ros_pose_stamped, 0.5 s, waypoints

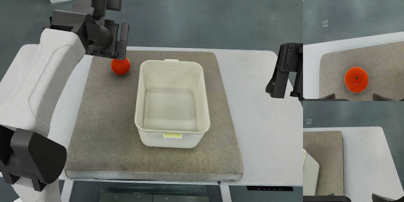R 336 -258 270, 73 -3 -68, -1 -100 2, 73. L 513 185 173, 71 -7 -70, -10 -99 -1, 73. Camera 52 22 611, 56 4 -83, 8 -100 1
right_pose: {position: {x: 0.3356, y: -0.2582, z: 0.2702}, orientation: {x: 0.918, y: -0.001, z: 0.397, w: 0.014}}
right_gripper: {position: 0.0731}
left_pose: {position: {x: 0.5129, y: 0.1851, z: 0.1732}, orientation: {x: 0.921, y: -0.049, z: 0.386, w: 0.016}}
left_gripper: {position: 0.0729}

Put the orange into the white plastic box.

left_pose: {position: {x: 0.5321, y: 0.1770, z: 0.1521}, orientation: {x: 0.920, y: -0.059, z: 0.386, w: 0.022}}
